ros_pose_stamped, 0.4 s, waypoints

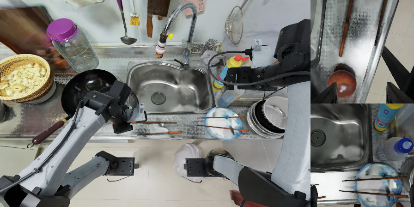R 275 -277 310, 48 0 -88, -2 -100 -1, 98. L 172 144 134, 5 -12 -99, -97 -25 -2, 52. Camera 4 8 709, 42 2 -91, 1 -100 -2
right_pose: {position: {x: 0.2754, y: -0.2770, z: 0.3095}, orientation: {x: -0.969, y: 0.011, z: -0.247, w: 0.001}}
right_gripper: {position: 0.0981}
left_pose: {position: {x: 0.1717, y: 0.1445, z: 0.1337}, orientation: {x: 0.790, y: -0.610, z: 0.055, w: 0.033}}
left_gripper: {position: 0.0515}

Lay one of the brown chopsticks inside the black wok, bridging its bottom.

right_pose: {position: {x: 0.2754, y: -0.2768, z: 0.3096}, orientation: {x: -0.969, y: 0.010, z: -0.247, w: 0.002}}
right_gripper: {position: 0.0982}
left_pose: {position: {x: 0.1621, y: 0.0218, z: 0.0828}, orientation: {x: 0.737, y: -0.676, z: -0.008, w: 0.004}}
left_gripper: {position: 0.0516}
